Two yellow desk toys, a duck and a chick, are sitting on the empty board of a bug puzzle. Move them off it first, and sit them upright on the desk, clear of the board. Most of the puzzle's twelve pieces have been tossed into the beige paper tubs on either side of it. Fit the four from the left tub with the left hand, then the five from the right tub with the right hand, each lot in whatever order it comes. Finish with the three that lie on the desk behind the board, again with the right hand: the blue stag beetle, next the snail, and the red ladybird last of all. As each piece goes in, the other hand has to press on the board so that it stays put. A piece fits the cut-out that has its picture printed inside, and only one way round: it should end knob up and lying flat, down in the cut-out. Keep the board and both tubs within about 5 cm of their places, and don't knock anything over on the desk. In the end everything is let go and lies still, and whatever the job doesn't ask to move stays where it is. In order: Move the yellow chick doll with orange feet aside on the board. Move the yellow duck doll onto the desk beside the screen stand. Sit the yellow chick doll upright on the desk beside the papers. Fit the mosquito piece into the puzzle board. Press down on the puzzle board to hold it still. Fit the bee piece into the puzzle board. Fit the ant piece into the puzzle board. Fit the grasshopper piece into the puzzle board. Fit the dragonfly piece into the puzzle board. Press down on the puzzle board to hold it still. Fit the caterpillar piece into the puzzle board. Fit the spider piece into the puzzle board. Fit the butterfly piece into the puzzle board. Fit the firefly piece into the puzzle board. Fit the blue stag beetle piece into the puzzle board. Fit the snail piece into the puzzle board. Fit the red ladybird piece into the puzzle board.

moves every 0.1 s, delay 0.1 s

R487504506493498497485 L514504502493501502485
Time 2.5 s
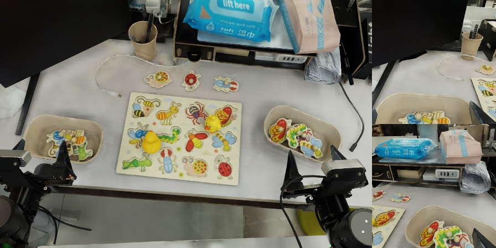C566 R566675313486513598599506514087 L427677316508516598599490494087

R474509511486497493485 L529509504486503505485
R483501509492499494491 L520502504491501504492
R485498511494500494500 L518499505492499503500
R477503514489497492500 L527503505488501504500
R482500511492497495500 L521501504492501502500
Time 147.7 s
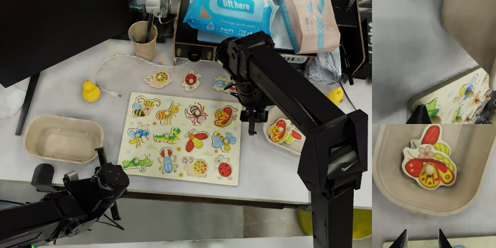C566 R549699341535594493485498401024 L463712312517576563485439578000

R517496496500500496500
R518495497500500496500
R516496497501500496500
R513496497501500497500
R510496498501500497500
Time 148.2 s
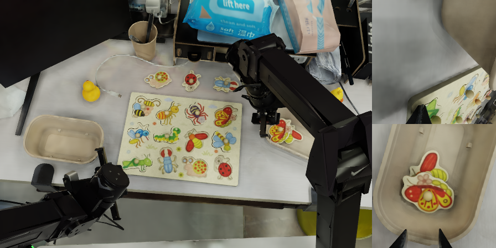C566 R556698339539592493484499401024 L463712312517576563485439578000

R510496499
R510497499500500497500
R510497498
R509496498
R506496498
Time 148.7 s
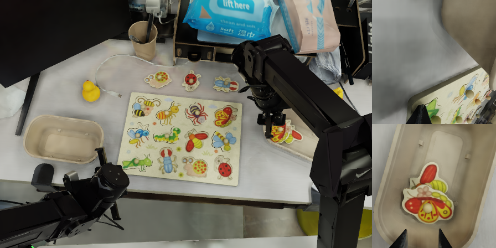C566 R559698339541591492483499401024 L463712312517576563485439578000

R503497499
R502498499
R502497500
R502497499
R501498499
hold
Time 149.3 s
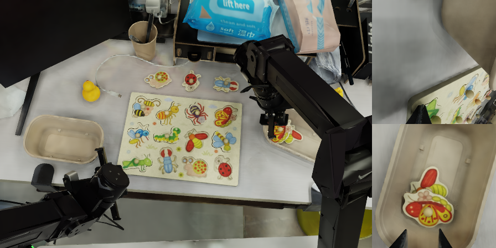C566 R560697339542591493483500401024 L463712312517576563485439578000

hold
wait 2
R501505499502499505500
R501510498504499511500
R499513500505499516500
R498514502506499518500
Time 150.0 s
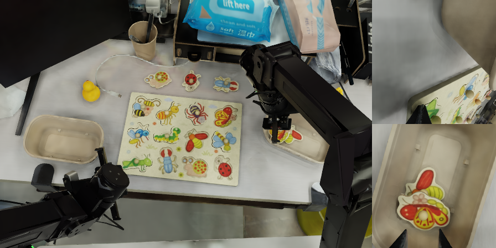C566 R561699337536593495484501401024 L463712312517576563485439578000

R498517504504499512500
R499519505503500506500
R499520504502500503500
R500521503
R499515504
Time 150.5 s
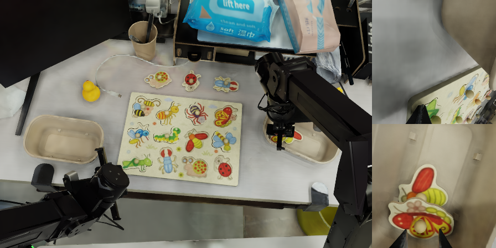C566 R562707337525597500485504401024 L463712312517576563485439578000

R498510503
R498505502
R498504501
R498504501499500502493
R498503501499500502493
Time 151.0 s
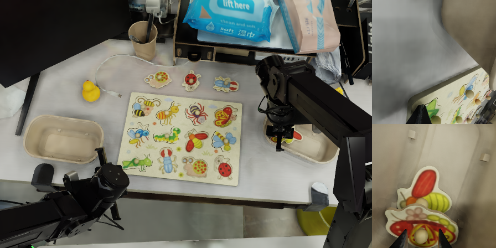C566 R563709337525597500485504401023 L463712312517576563485439578000

R498503501499500501478
R498501502500500501481
R499500501500500501489
R499500501500500501489
R505495501500500500489
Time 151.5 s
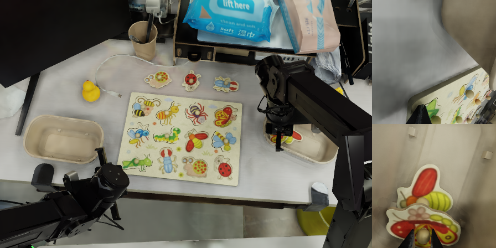C566 R562710337524597500485503401011 L463712312517576563485439578000

R511491501
R513481500
R511472499
R506463499
R503459498
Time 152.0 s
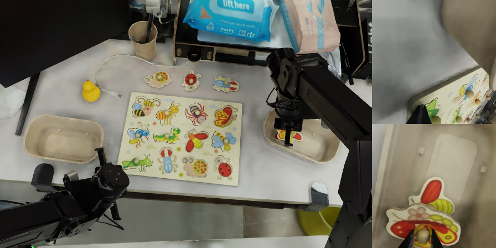C566 R566703338523597500484504401011 L463712312517576563485439578000

R502472497
R502488496
R502498496
R501498498
R501498499
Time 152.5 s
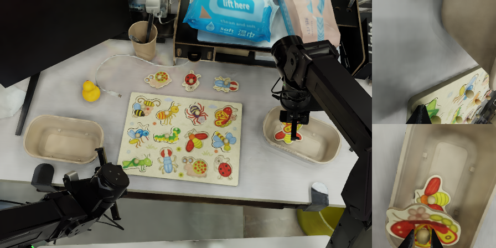C566 R567694338523597500485503401011 L463712312517576563485439578000

R501498499
hold
hold
hold
hold
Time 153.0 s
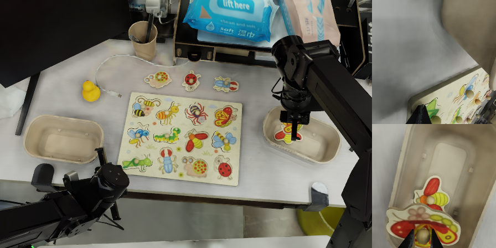C566 R567694338523597499485503401011 L463712312517576563485439578000

hold
R486500504500502503490
R471500507499504505490
R464503508498505506490
R463506507497506507490
R464507507497507507490
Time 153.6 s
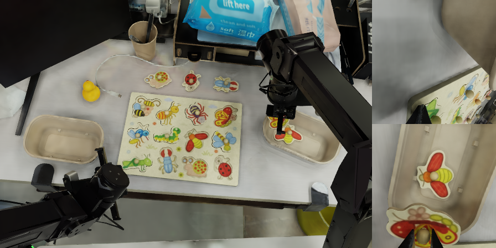C566 R557693341519598499482502402011 L463712312517576563485439578000

R465508507497507506490
R465511506497507506490
R464514506497507506490
R466514506497506506490
R470516505497506506490 L500502499499500500500
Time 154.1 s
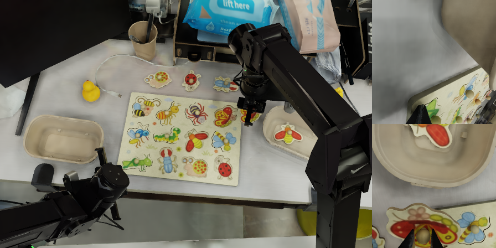C566 R541698346511599495474498403011 L463712312517576563485439578000

R476516504497505505490 L499503498498500501500
R480515504498504504490 L499503497
R482512504499504504490 L498504496
R486509503499503503490 L498504496498501501500
R491510502499502502490 L497505495497501501500
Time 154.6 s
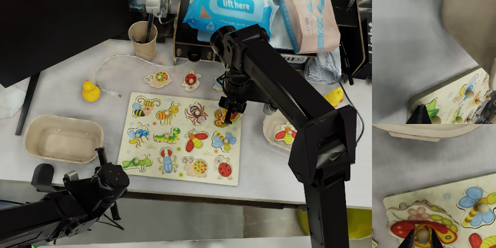C566 R532703348506600493469495405011 L463712312517576563485439578000

R494511501 L496506494497501502500
R495511501 L497507493496501502500
R496512500 L496508493496501503500
R496512499 L495508493496501503500
R496511499499502502490 L495509492496501503500
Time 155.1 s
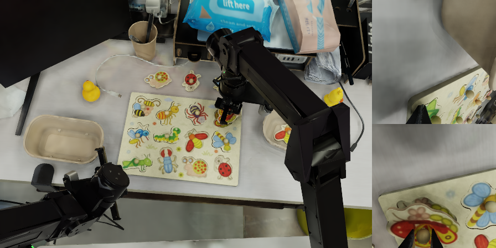C566 R530707348505600493469495405011 L463712312517576563485439578000

R496510499 L495509492495501503500
R496507500 L495509492496501502500
R497505500 L495509491496501502500
R497504499 L495509492496501502500
R497503499 L495509492495501503500
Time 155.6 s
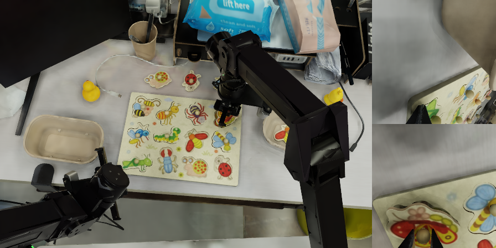C566 R530709348505600493468495405011 L463712312517576563485439578000

R497503499 L495509491495501503500
R497503499 L495509491495501503500
R498502499 L495509492495501502500
L495509492495501503500
L495509491496501502500
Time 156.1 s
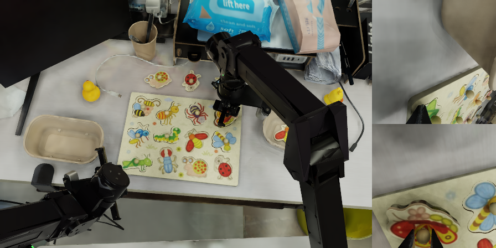C566 R529709348504600492467494406011 L463712312517576563485439578000

L495509491496501502500
L495508492496501503500
L495509492495501503500
L495509492495501503500
L495509492496501503500
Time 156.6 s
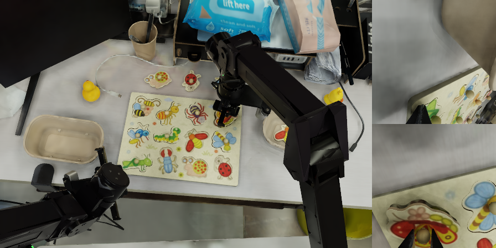C566 R529709348503600492467494406011 L463712312517576563485439578000

L495509491496501502500
R500503500 L495509492496501502500
R500506500 L495509492495501503500
R498505502 L495509492495501503500
R495502503 L495509491495501503500
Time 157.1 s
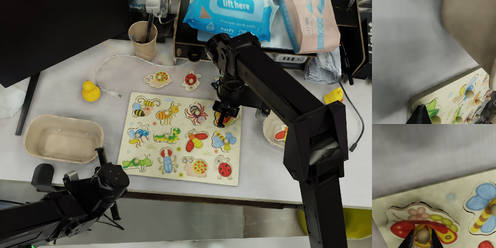C566 R529711348503600492467493406011 L463712312517576563485439578000

R496499503 L495509491496501502500
R498499501 L495509492496501502500
R499501501500500500509 L495509492495501503500
R499503501 L495509491495501503500
R500504500 L495509491495501503500
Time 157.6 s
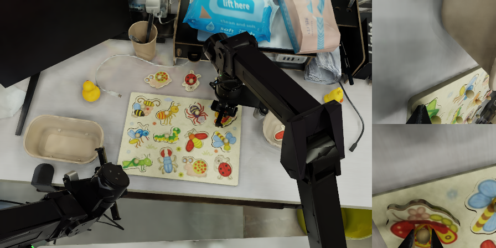C566 R528711349504600492467493406012 L463712312517576563485439578000

R501506499 L495509492496501502500
R501505500 L495509492496501502500
R500503500 L495509491496501503500
R500501500500500500514 L495509491495501503500
R501499500 L495509492495501503500
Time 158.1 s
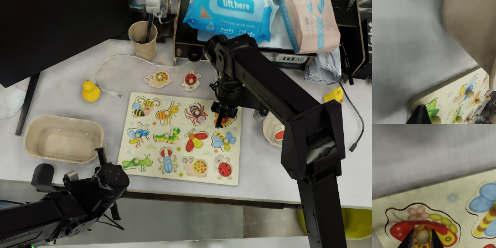C566 R528712349504600492467494406014 L463712312517576563485439578000

R501499500500500500496 L495509492495501503500
R502499502501500500491 L495509492496501502500
R502499501500500500495 L495509491496501502500
L495509491496501502500
L495509492495501503500
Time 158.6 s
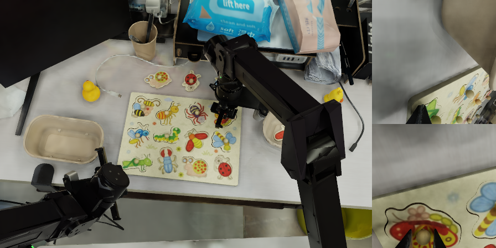C566 R528712349503600492467494406015 L463712312517576563485439578000

L495509492495501503500
L495509491495501503500
L495509491496501502500
L495509492496501502500
L495509492495501503500
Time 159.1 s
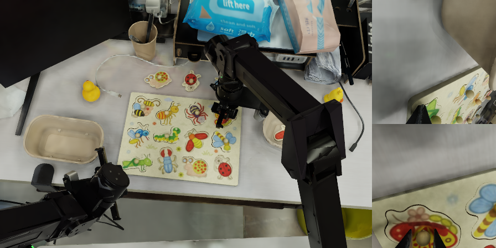C566 R529712348503600491467493406015 L463712312517576563485439578000

L495509491495501503500
L495509491495501503500
L495509492495501502500
L495509492496501502500
R500497500500500500509 L495509491496501502500
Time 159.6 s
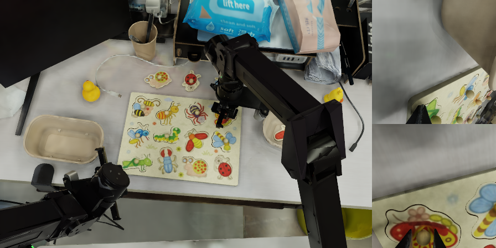C566 R529712349503600491467493406015 L463712312517576563485439578000

R500495500500500500509 L495509492496501503500
R500481499500500500506 L495509492495501503500
R500468499 L495509492495501503500
R501465499 L495509491495501503500
R515475494500502499500 L495509491496501502500
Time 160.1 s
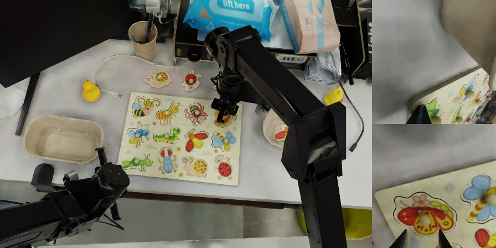C566 R529705349503600492467493406024 L463712312517576563485439578000

R529486489500503498500 L495509492496501502500
R534491490501504498500 L495509492495501503500
R534493494502504499500 L497507493496501502500
R534495493503504499500 L498505495497501501500
R532497493502504499500 L498504496498501501500
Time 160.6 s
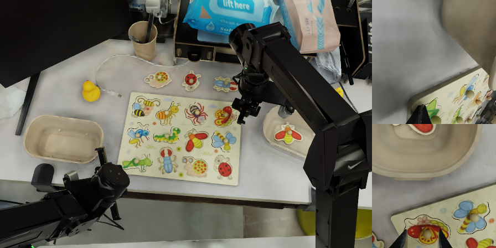C566 R542698344504600491461494408024 L463712312517576563485439578000

R533498494503504498500 L500502498499500500500
R534500494503503498500 L500500499500500500500
R532499494503503498500 L501499501501500499500
R520499497
R516500498
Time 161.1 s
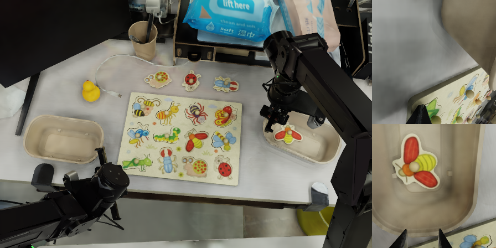C566 R557698340506600493455497411024 L463712312517576563485439578000

R514501497501501500500
R516500497
R513499498501502499500
R510500498
R509500498
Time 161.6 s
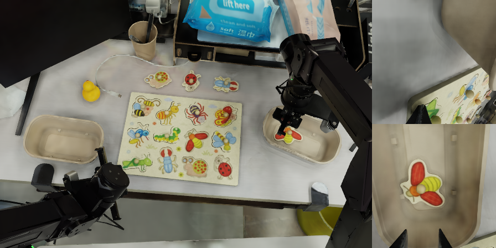C566 R563698338506600493453497412024 L463712312517576563485439578000

R509500498502501499500
R509500499
R508500499
R506500500
R504500500
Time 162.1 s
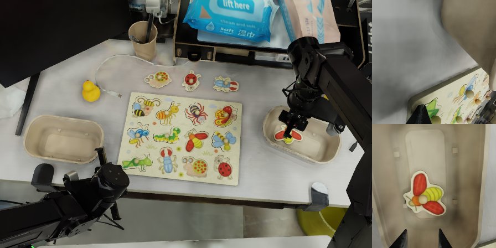C566 R567698337507600494451498413024 L463712312517576563485439578000

R502500500
hold
hold
hold
hold
hold
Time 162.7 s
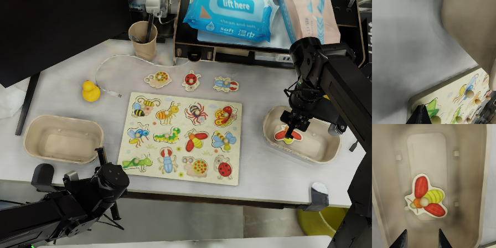C566 R568698337507600495451499413024 L463712312517576563485439578000

hold
R501515501
R502530501
R502535502500500501500
R501530502
R500524503
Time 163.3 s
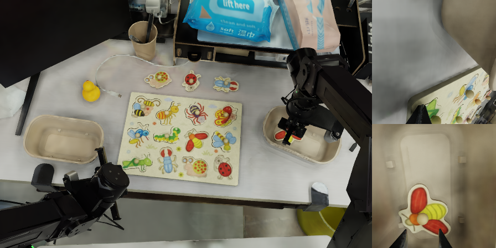C566 R569707336507600495452499413024 L463712312517576563485439578000

R499516502
R499509501
R498504500
R498503499
R499503499499501501493
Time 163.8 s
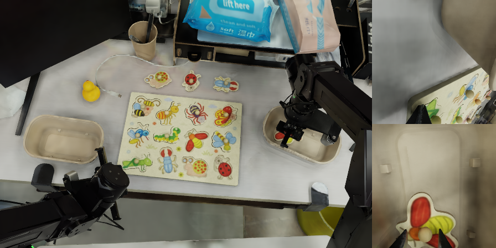C566 R569712337507600496452500412024 L463712312517576563485439578000

R499502499499501501493
R498502499499500501478
R498501499499500501481
R499500500500500500489
R500500500500500500489
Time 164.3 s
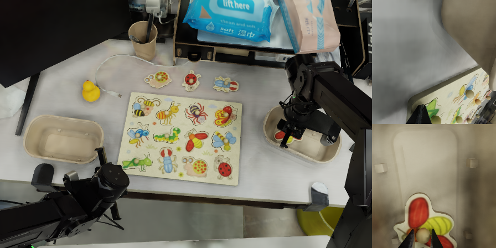C566 R569712337507600496452499413011 L463712312517576563485439578000

R500494500500500500490
R501487499
R501478499
R500472500
R500465499
R500461498
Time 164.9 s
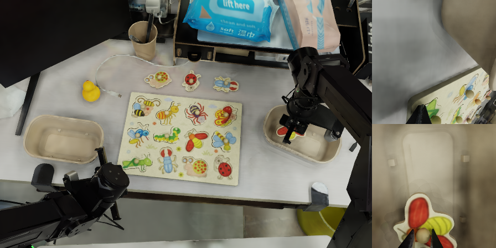C566 R569705337507600496452500413011 L463712312517576563485439578000

R500474497
R500489497
R501498497
hold
hold
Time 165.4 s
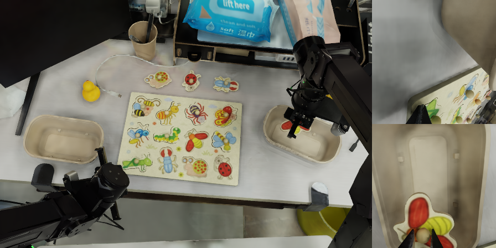C566 R569697337507600496452499412011 L463712312517576563485439578000

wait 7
R485500499499495501490
R470500497498490501490
R463500497497488501490
R464502496497487501490
R465503495497487501490
R466502496497488501490
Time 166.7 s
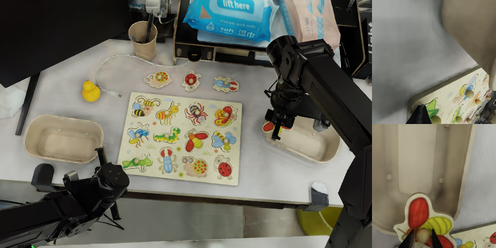C566 R555696336506600495467497406011 L463712312517576563485439578000

R465502496497488501490
R464502495497487501490
R465502495497487501490
R465503495497487501490
R465504495497487501490
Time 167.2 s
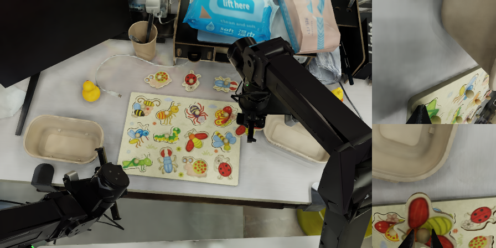C566 R538696335505600492487493401011 L463712312517576563485439578000

R466504495497488501490
R466507495497488501490
R465510495497487501490
R466511495497487501490
R470513496497489501490 L499501499499500500500
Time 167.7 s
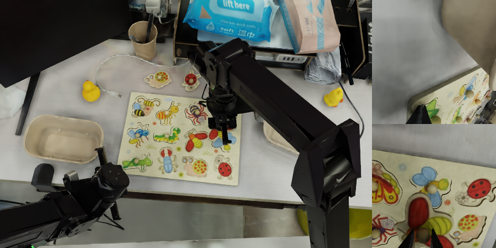C566 R521698333505599490508490401011 L463712312517576563485439578000

R475514497497491501490 L499503498
R480515497498493500490 L498504496498501501500
R484513497498494500490 L498504496
R488509498499496501490 L498505496497501502500
R493510499 L497506495497501502500
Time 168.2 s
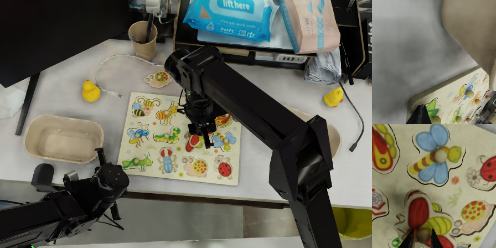C566 R511703332505599488521487403011 L463712312517576563485439578000

R495511500500498500490 L497506494497501502500
R496512500 L497507493497501502500
R497512499 L496507493496501502500
R498511500 L495508493496501502500
R498511500 L495509492495501503500
